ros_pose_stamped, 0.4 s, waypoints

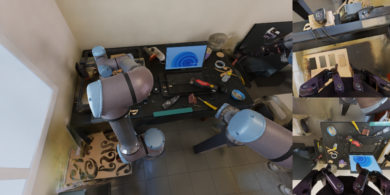R 370 -360 414, 48 1 -88, 1 100 2, 88. L 507 584 108, 0 0 -100, 20 98 0, 44. Camera -154 377 952, 50 -7 -87, -12 -99 1
right_pose: {position: {x: 0.3698, y: -0.3599, z: 0.4141}, orientation: {x: 0.009, y: 0.969, z: 0.007, w: 0.245}}
right_gripper: {position: 0.0876}
left_pose: {position: {x: 0.5070, y: 0.5839, z: 0.1082}, orientation: {x: -0.101, y: -0.995, z: 0.001, w: 0.001}}
left_gripper: {position: 0.0441}

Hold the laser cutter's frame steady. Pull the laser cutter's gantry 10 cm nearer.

left_pose: {position: {x: 0.5296, y: 0.5868, z: 0.2101}, orientation: {x: -0.385, y: -0.923, z: 0.001, w: 0.000}}
